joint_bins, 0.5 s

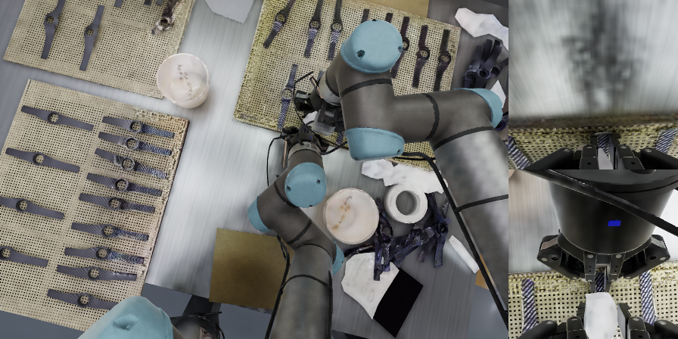R joints 91 -47 65 -108 -90 26, 681 88 86, 0 0 -100, 12 99 0, 37. L joints 39 -57 117 -184 -75 -22, 657 91 24, 60 -8 -80, 12 99 -1, 16. Camera 443 226 708, 10 -2 -99, 20 -98 4

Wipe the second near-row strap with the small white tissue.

128 126 129 128 128 128 0 128 127 128 129 128 128 1
